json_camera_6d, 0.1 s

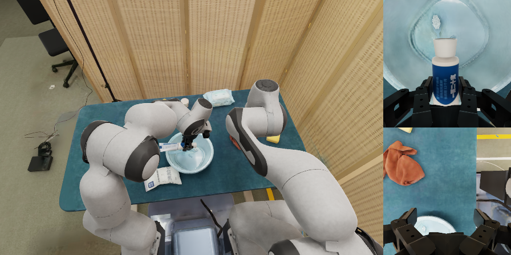R 240 42 934, 2 53 85, 4 85 -53, 85. L -39 96 1141, -30 61 74, 19 79 -58, 37. Camera 1126, -1 -55 -83
{"right": {"position": [0.240, 0.042, 0.934], "rotation": [0.999, -0.049, 0.005, 0.044, 0.846, -0.531], "gripper": 0.085}, "left": {"position": [-0.039, 0.096, 1.141], "rotation": [0.935, 0.029, 0.353, 0.194, 0.792, -0.579], "gripper": 0.037}}

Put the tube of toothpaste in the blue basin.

{"right": {"position": [0.240, 0.042, 0.934], "rotation": [0.999, -0.049, 0.005, 0.044, 0.846, -0.531], "gripper": 0.085}, "left": {"position": [-0.006, 0.120, 1.149], "rotation": [0.879, -0.069, 0.473, 0.343, 0.780, -0.523], "gripper": 0.000}}
